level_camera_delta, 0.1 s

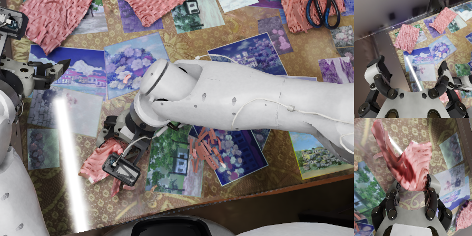R 0 840 138, -40 86 -30, -86 -24 45, 63. L -155 676 283, 16 61 77, 98 -1 -20, 121. Camera 864, 16 96 24, 99 -17 0

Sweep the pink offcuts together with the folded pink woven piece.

R499500497500500500495
